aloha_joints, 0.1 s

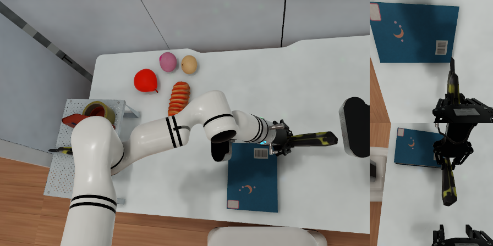R joints 75 50 16 99 -78 52 -42, 341 -214 202, 13 7 -99, 99 6 13, 48. L joints -69 -96 142 76 -77 -51 -162, 341 -62 131, 10 -44 -89, 100 6 8, 25. Camera 150 -2 919, 29 26 -92, 6 -96 -26
[-1.199, -1.668, 2.482, 1.331, -1.347, -0.894, -2.826, 0.39, 1.317, 0.876, 0.280, 1.735, -1.363, 0.915, -0.727, 0.76]

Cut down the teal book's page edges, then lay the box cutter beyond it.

[-1.216, -1.691, 2.475, 1.298, -1.352, -0.890, -2.819, 0.00, 1.317, 0.876, 0.280, 1.735, -1.363, 0.915, -0.727, 0.76]
